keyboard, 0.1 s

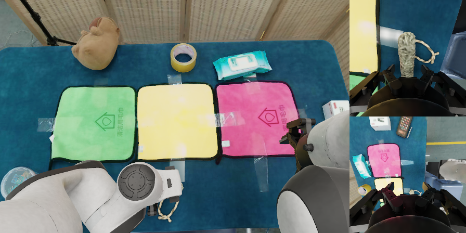R 231 496 78, -1 100 3, -2 3 -100, 85. L -72 794 40, 0 100 0, 15 0 -99, 79. Camera 822, 0 94 34, 100 0 0

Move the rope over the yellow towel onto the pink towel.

L> f2
